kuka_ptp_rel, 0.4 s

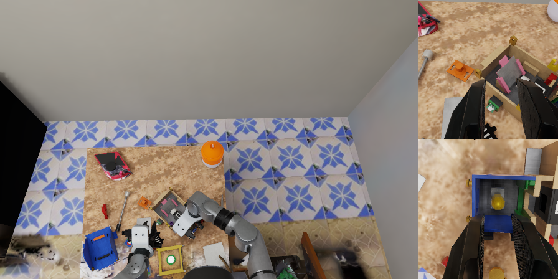R joints -81 -7 74 45 0 3 75, 262 54 64, -21 16 -96, 67 74 -2, 20. L joints 22 65 8 -51 -77 24 36, 250 188 161, 86 -8 -50, -6 -100 6, 22. Camera 73 13 1146, 44 -3 -90, -3 -100 2

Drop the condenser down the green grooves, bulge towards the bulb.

R: PTP_REL {A1 1.24, A2 0.70, A3 1.57, A4 -14.82, A5 -0.34, A6 18.12, A7 -0.72}
R: GRIP(46.4)
L: PTP_REL {A1 6.92, A2 -0.56, A3 5.71, A4 1.46, A5 1.22, A6 -1.35, A7 -4.21}
L: GRIP(23.3)
